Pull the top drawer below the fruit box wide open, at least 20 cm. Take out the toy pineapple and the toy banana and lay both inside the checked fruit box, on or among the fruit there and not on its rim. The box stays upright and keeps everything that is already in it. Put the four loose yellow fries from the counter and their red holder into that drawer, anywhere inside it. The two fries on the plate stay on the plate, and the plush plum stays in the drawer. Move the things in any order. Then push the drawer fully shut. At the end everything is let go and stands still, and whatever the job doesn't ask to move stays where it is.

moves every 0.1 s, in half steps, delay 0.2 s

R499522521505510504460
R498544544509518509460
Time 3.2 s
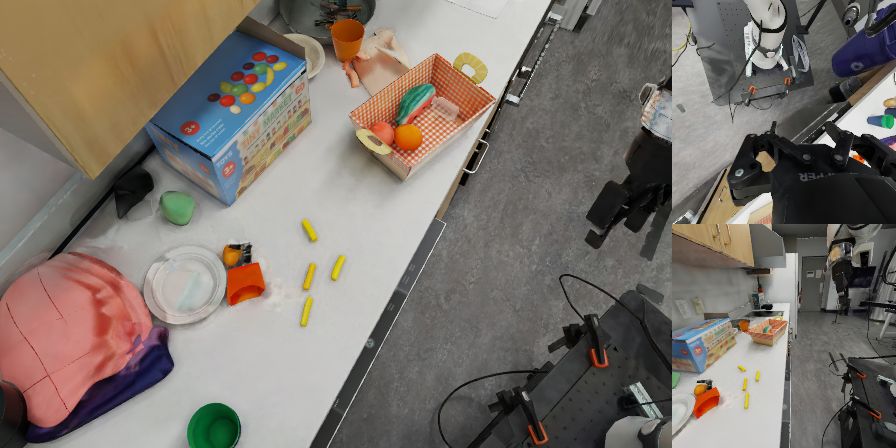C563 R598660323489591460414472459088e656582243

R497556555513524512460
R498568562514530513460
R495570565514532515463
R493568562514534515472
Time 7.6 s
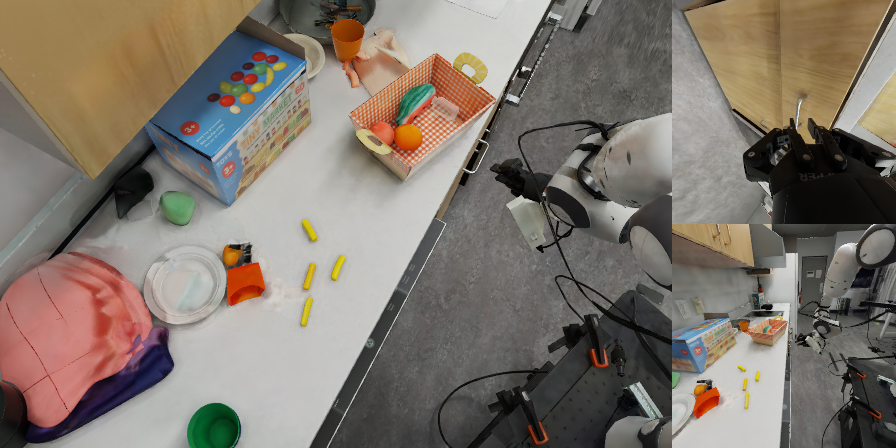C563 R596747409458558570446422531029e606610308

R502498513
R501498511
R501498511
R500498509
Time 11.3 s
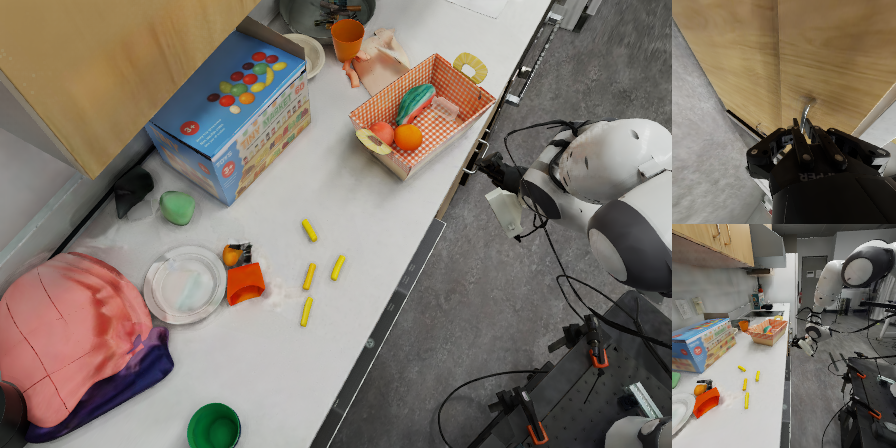C563 R590755420459556572447421530013e601622314

R504504494499498498491
R523504484498500496491
R543506474496500493491
R569506458495500489491
R594506443495500485491
R603506438494502483491
R618506431493502481491
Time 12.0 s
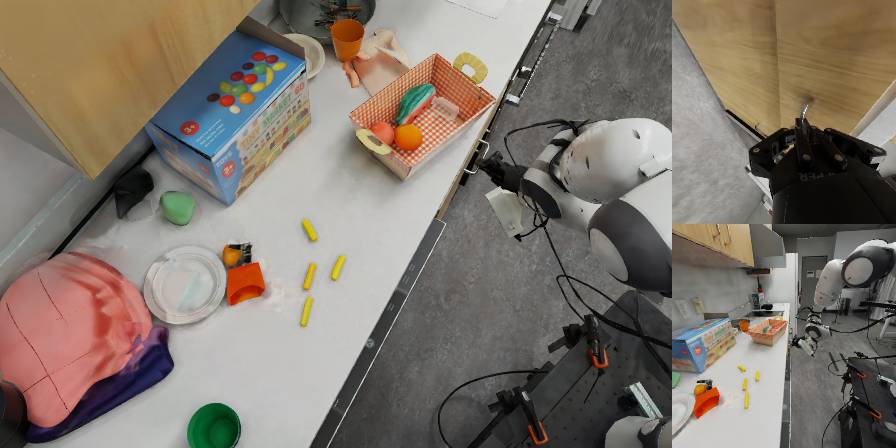C563 R590755420459556572446421530009e601622314

R625506428494502479491
R621506429494502480491
R623506428494502479491
R625506428494500479491
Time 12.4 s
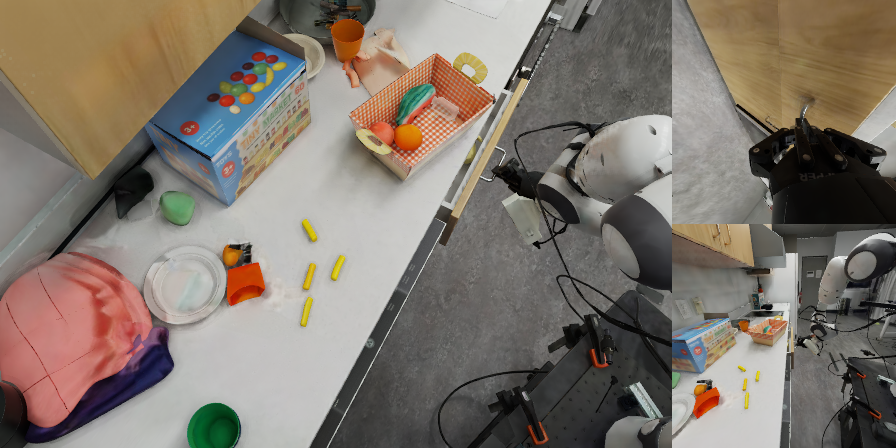C563 R601755414463560571442425533009e604618313

R618506431494500480491
R619506430494500480491
R621506429496500479491
R616506432496500479491
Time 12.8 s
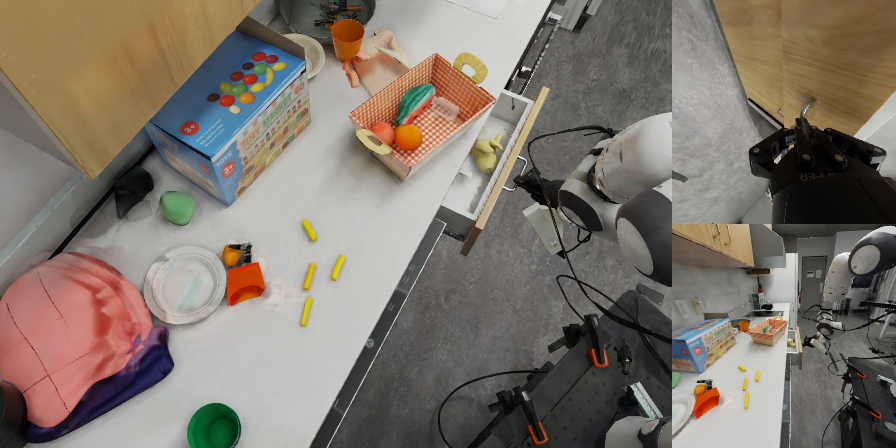C563 R613755407468564569438430536009e606614312

R618506431494500480491
R619506430494500480491
R612506434495500482491
R616506432494500480491
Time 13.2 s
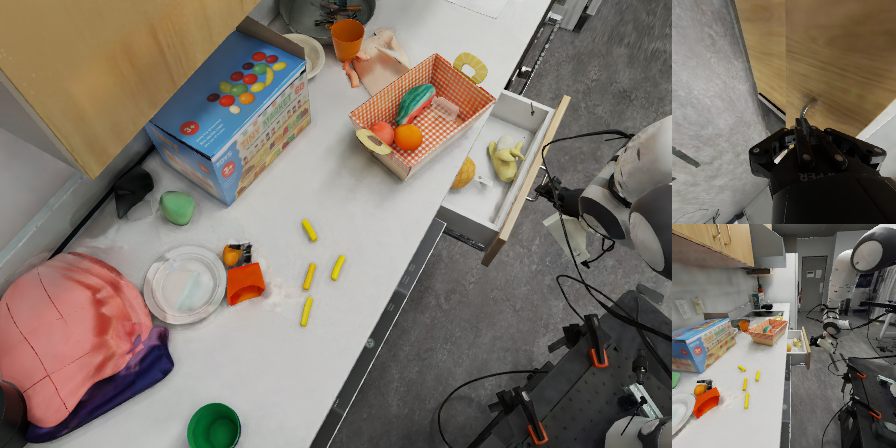C563 R625755401473568568434435538009e608611310

R618506431494500480491
R612506434495500482491
R605506438495500482491
R595506445496500484491
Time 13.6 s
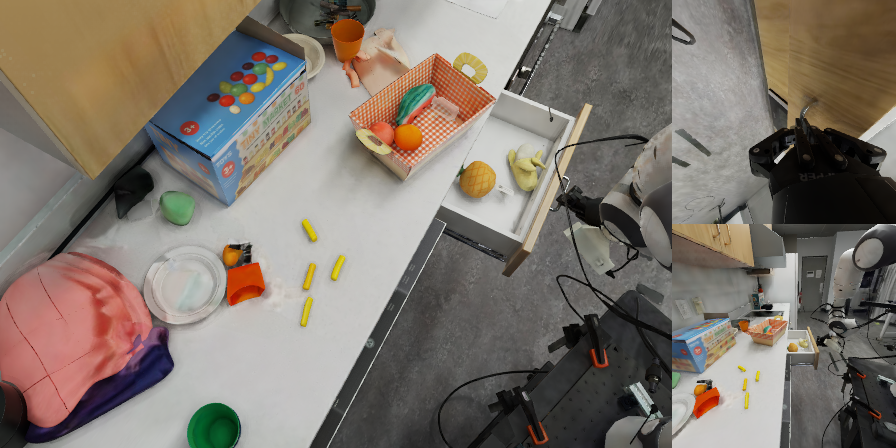C563 R637755394478571567430441540009e610609310

R581506452498498487491
R570506457499498489491
R561506462499498489491
R550506470500498491491
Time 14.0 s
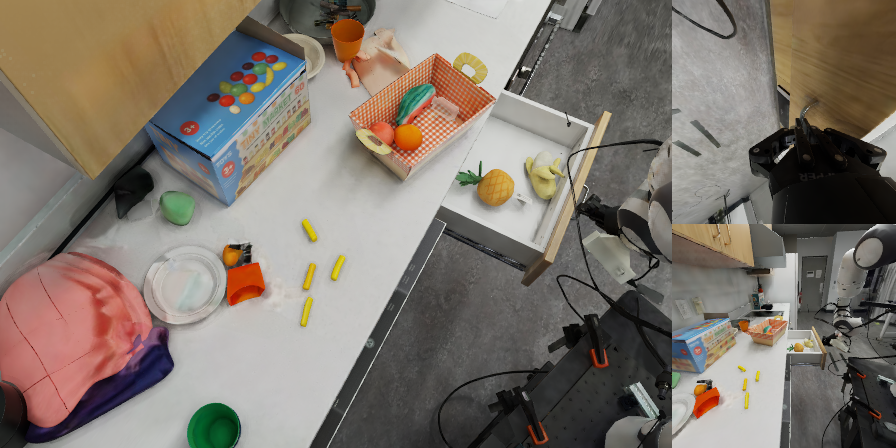C563 R647755388483574566428445542009e612608310

R546506472498498492491
R543506474498498492491
R545506473498498492491
R548506471498498492491
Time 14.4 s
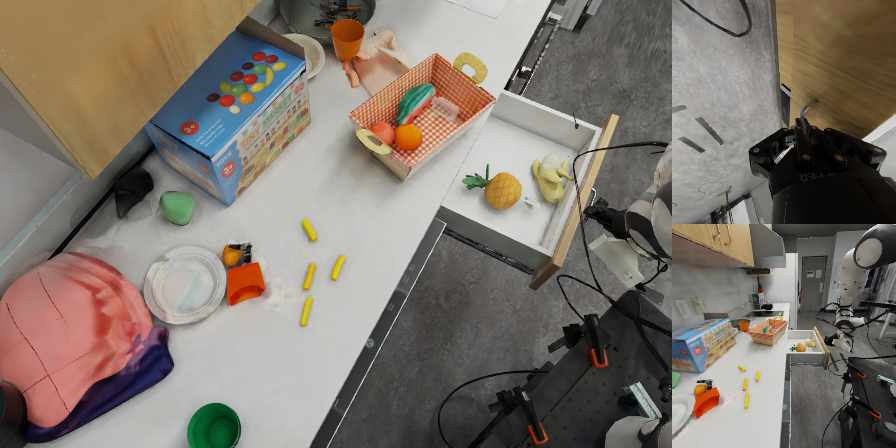C563 R650755387485574565427447543009e613608310

R550506470498498492491
R548506471498498492491
R543506474499498494491
R537506476499498494491
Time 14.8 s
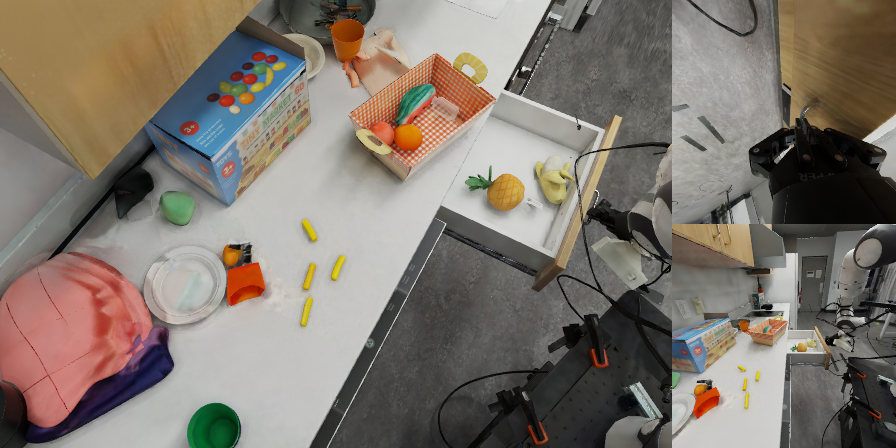C563 R652755386485575565426448543009e613608310

R534506478499496494491
R530506480500496496491
R530506480500496496491
R530506480
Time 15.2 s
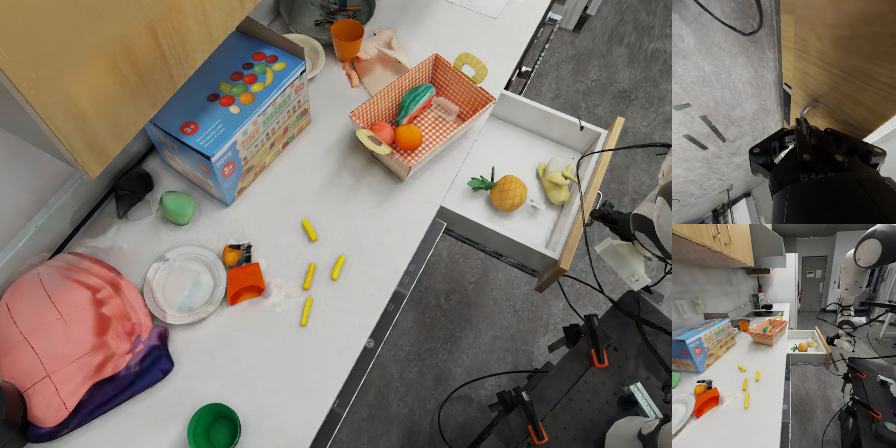C563 R653755385486575565426449543009e613608310

R530506480
R530506480
R530506480
R528506481
R528506481
R528506481
R528506481
R515502490500498496514
R500498500500498496513
R503472485497496495513
R505444470496496493505
R502418472483492488500
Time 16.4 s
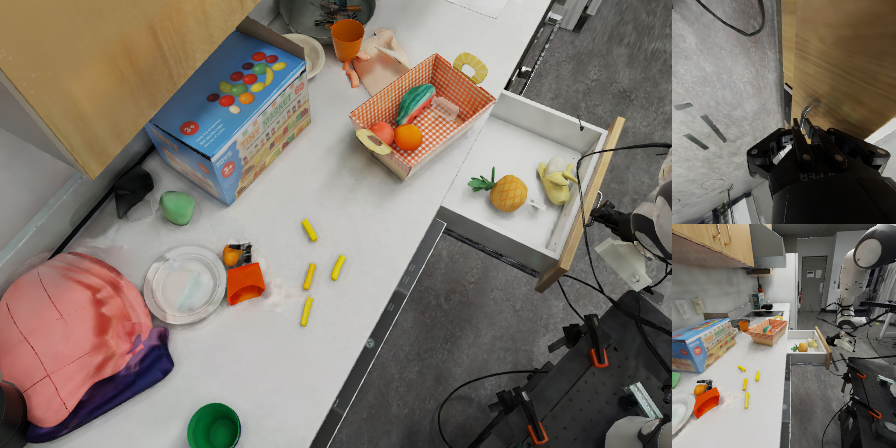C563 R654755385487575564426449544019e613607309

R495398478473488487500
R487388488466488486500
R484392499467488488500
R481418503476492492500
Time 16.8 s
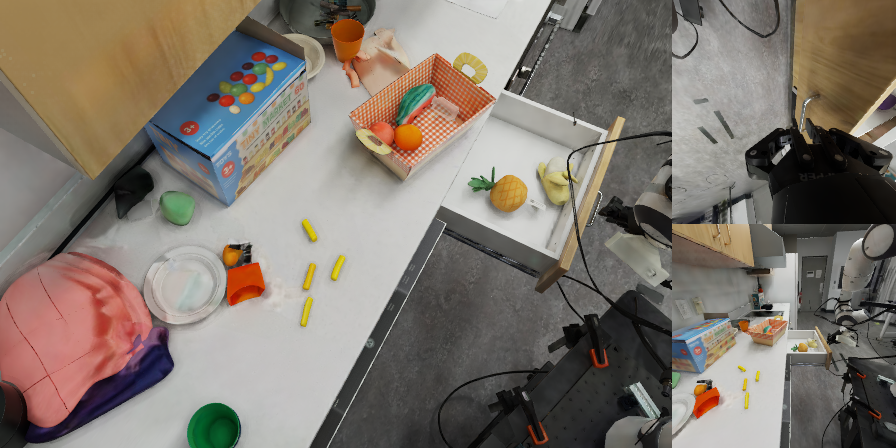C563 R657748382491583554421461547022e616602304

R477440498477494494500
R478464493479494495500
R478472487477494494500
R477480480477494494500
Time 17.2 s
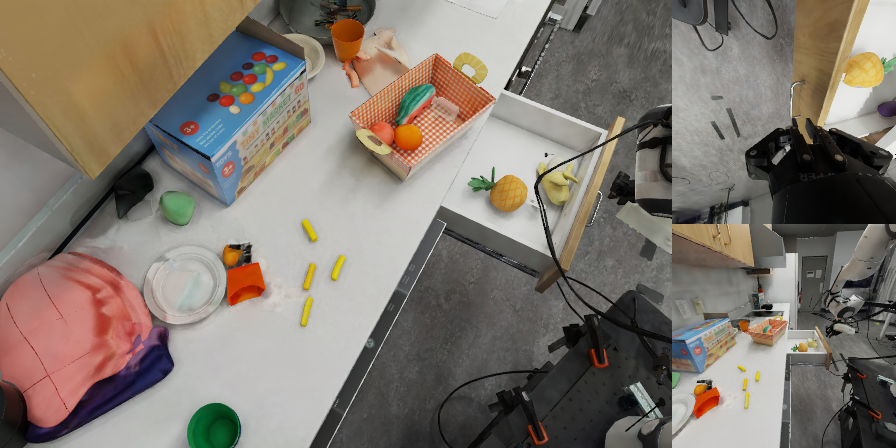C563 R656736385495590543417473548022e621594297

R457476486475484495500
R440474492473474496500
R420484501472468498500
R409494506473468500500
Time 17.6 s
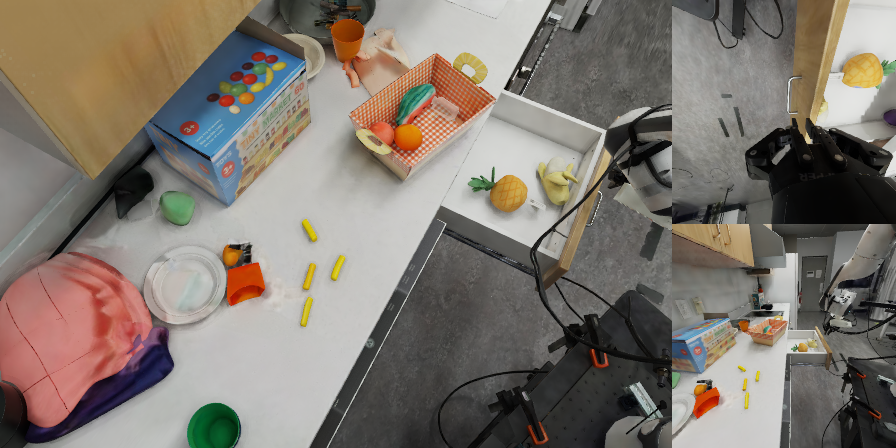C563 R655731389500594534413483547022e621593294

R420502507475472499500
R427512510474472497500
R429520516472470494500
R437524514474472493500
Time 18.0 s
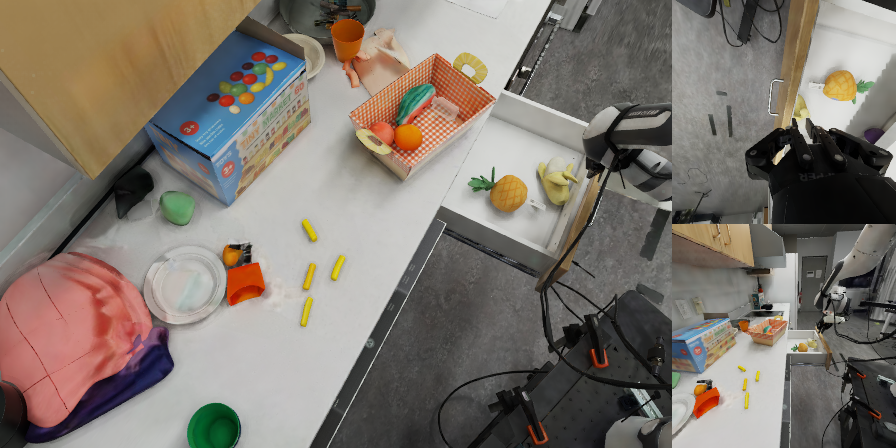C563 R641727394497597525406489532022e617593292

R435524517474470493500
R437526517474472493500
R442524514474474493500
R459522507477480494500
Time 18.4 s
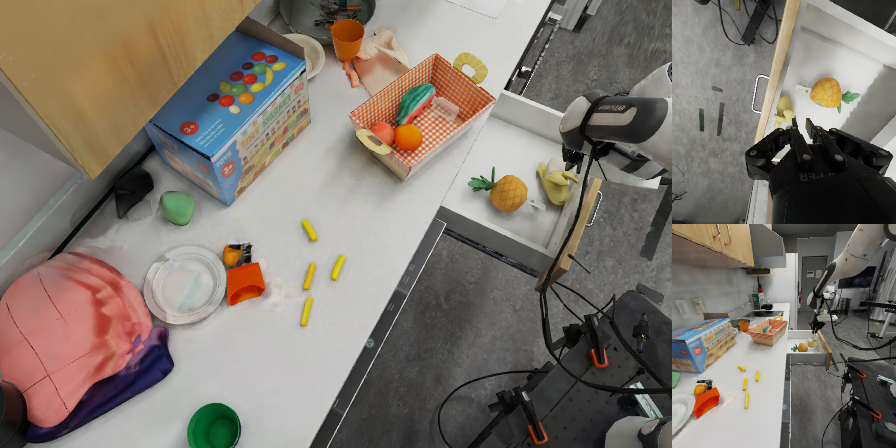C563 R631727399497598518402493520022e613596294

R470522502479484495500
R479520497479486495500
R481518494480488497500
R485516492481490498500
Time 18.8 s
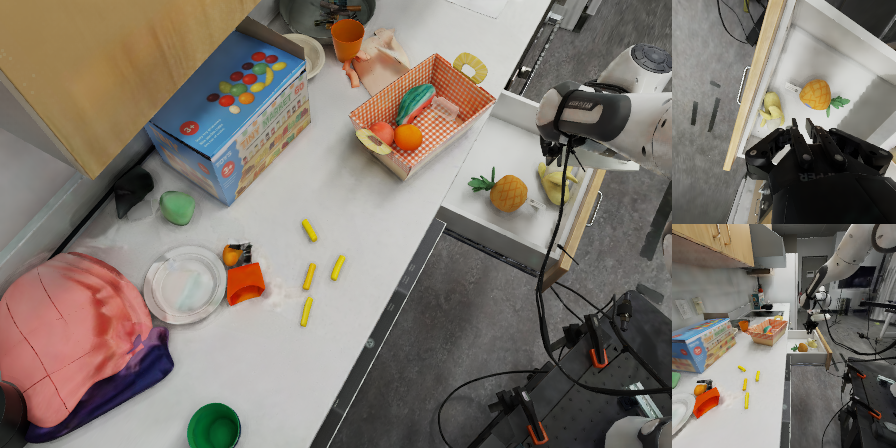C563 R622729404498599511400497508022e607601298

R488514490483492497500
R492512488483492497500
R493512486483492497500
R493512486484492499500
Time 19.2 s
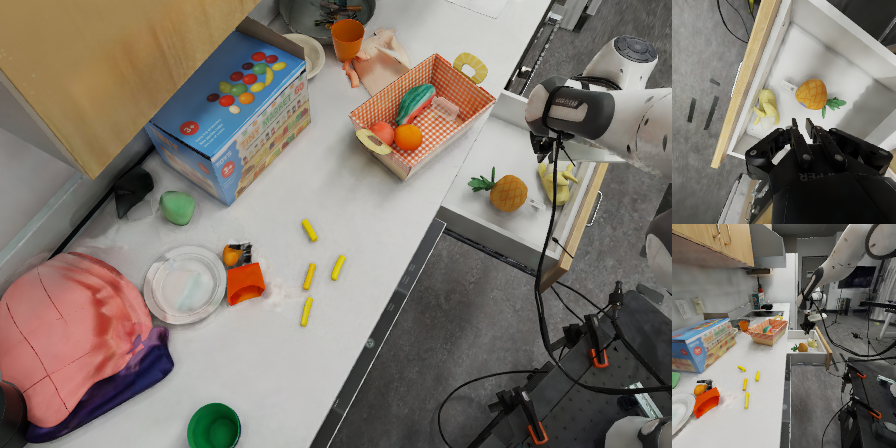C563 R618729406499600507400499503022e605604300

R495512485484494499500
R499512480486496498500
R504510478486496498500
R508510476487498500500
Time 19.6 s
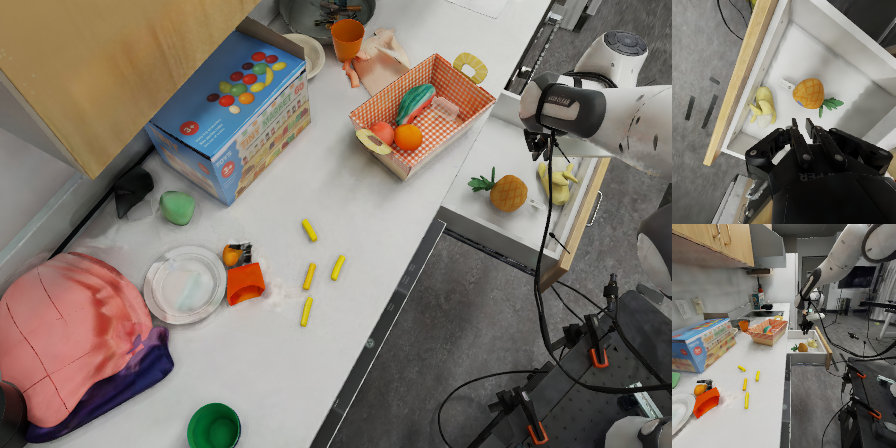C563 R616730408500600505400500500022e604605301

R507510474487498500500
R509510473488498499500
R507508474488498499500
R507508478491500500500
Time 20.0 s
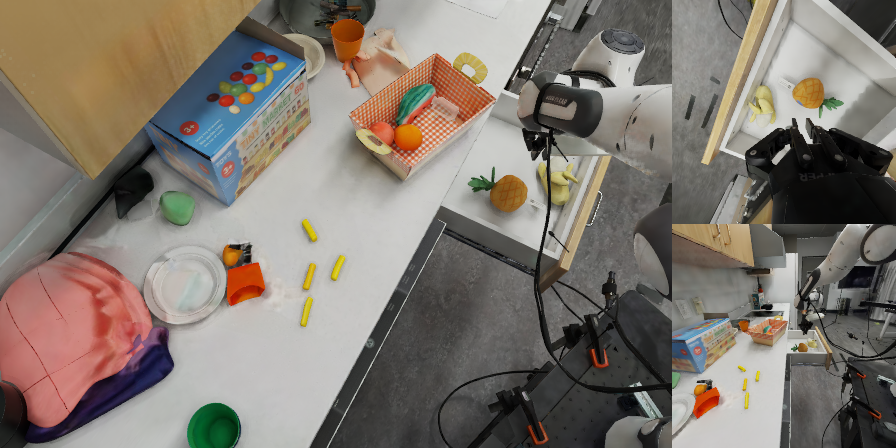C563 R615730408500600504400500499022e604606302

R503504485494500501500
R502502490
R500500496
hold
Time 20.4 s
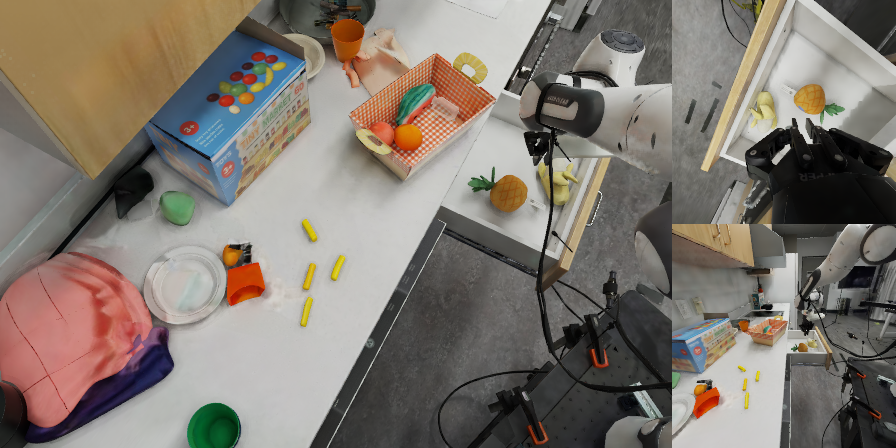C563 R616731405501600500400501499022e604606302

hold
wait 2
R496500497501484502540
R493504495502468504540
R490506494505454504540
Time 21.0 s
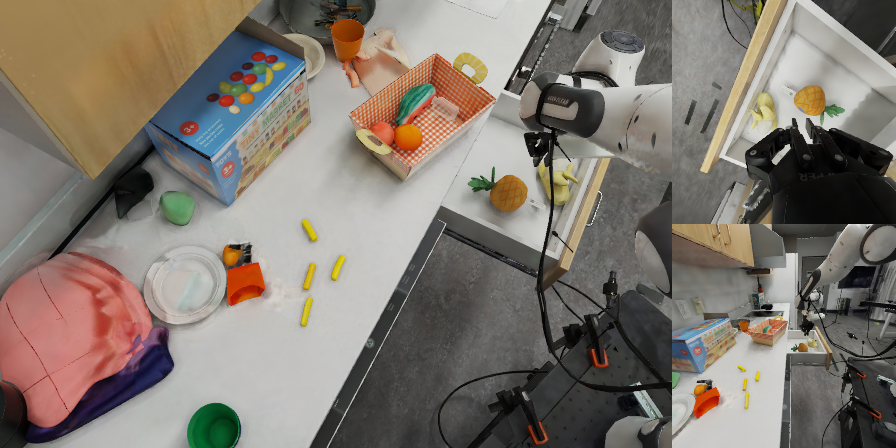C563 R616731405501600500400501498023e605606303

R490506494505448506540
R492504493507446505540
R493504490508444507538
R494504488510444506529
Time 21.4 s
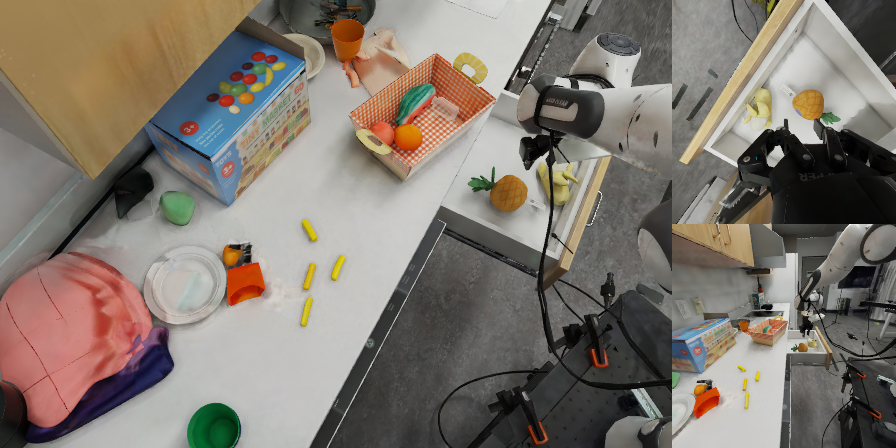C563 R615733404499600499402499478054e606606303

R495506485510444506521
R494506483510442506513
R494506483510442506500
R495506482510442506500
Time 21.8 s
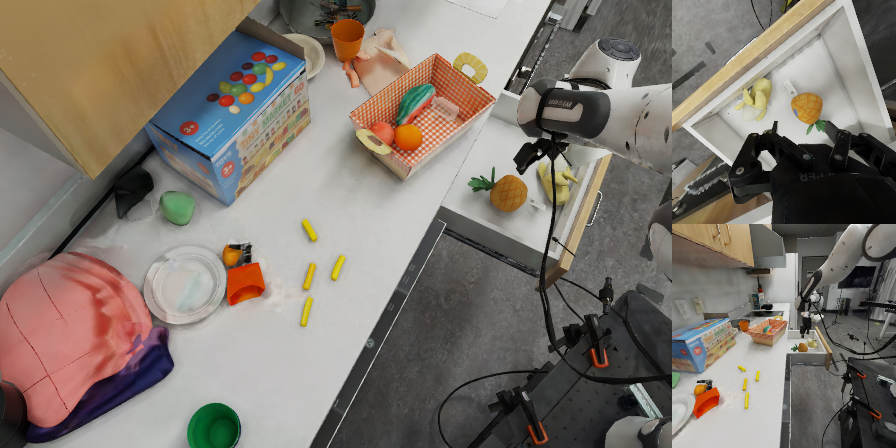C563 R613734404497600500410497456084e608605304

R495504482509444504500
R497504481509444504500
R495506482509444504500
R495506482510444506500
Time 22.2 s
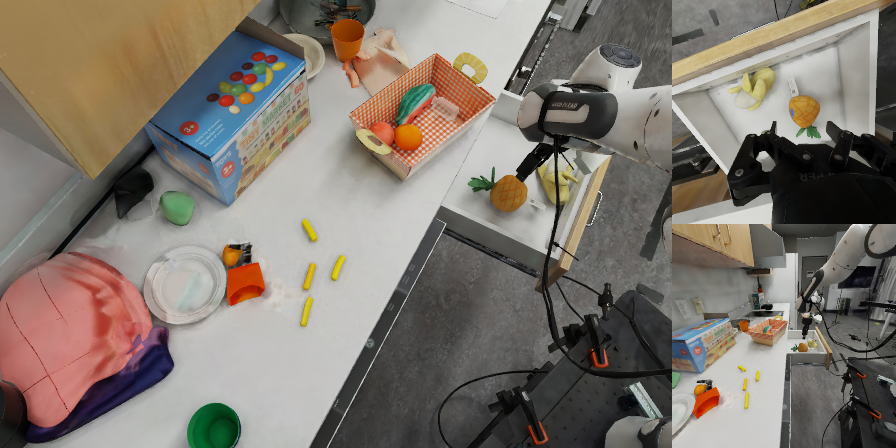C563 R611736402494600501429496430088e611604304

R498508483510444506500
R498508483509444504500
R499508485509444504500
R499508485509444504500
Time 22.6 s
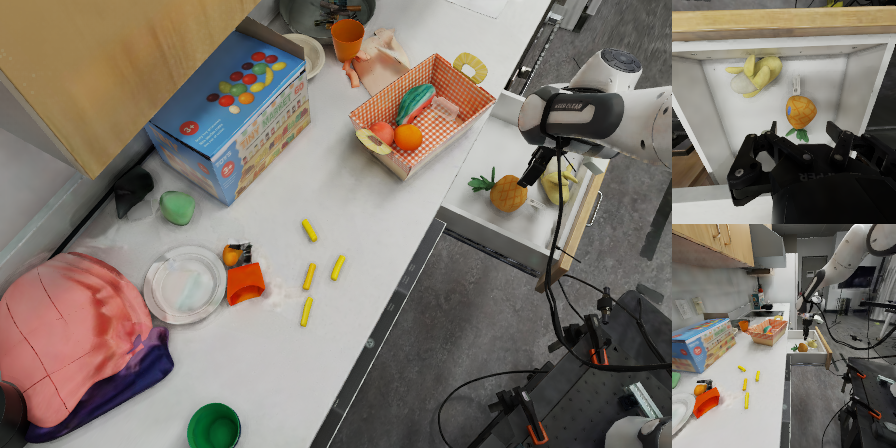C563 R610737401491600500451496413088e614603305

R499510485509444504500
R500512487509444504500
R500512487509446504500
R497530486508462503500
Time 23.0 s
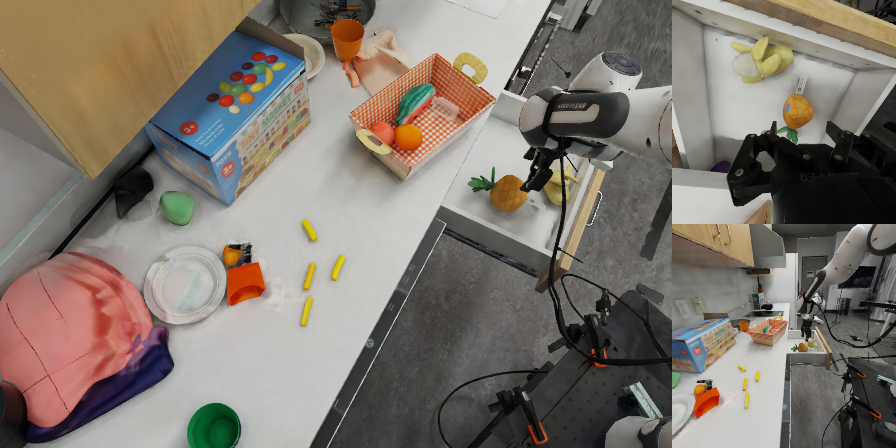C563 R608739400488599499477496403088e616603306

R493548486507478501500
R491570487507488501500
R493584490506494499500
R497586495506496499500
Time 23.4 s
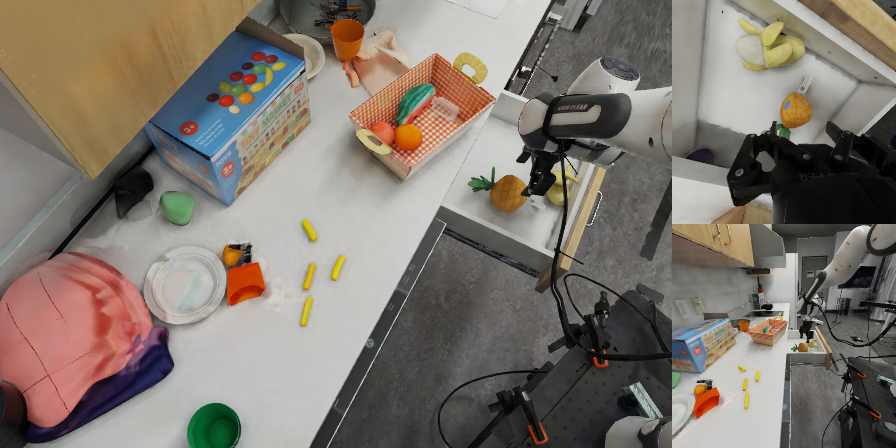C563 R607741399486599498494497400088e618603307

R502578499
R503558505
R503546510
R502538513
